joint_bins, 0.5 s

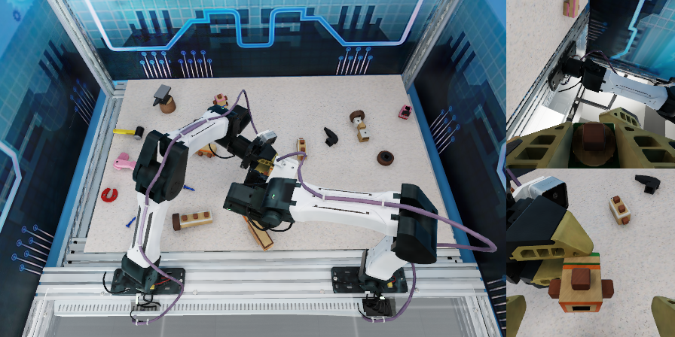R joints 71 91 73 -60 50 90, 219 -46 186, 76 -11 -64, -31 -93 -21, 93. L joints -32 128 100 -67 79 -9, 272 -50 161, -53 -83 -19, 11 -29 95, 30. Camera -165 -2 933, 49 1 -87, -1 -100 -2

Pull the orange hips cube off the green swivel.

120 129 121 143 126 116 255 128 129 128 127 128 129 49
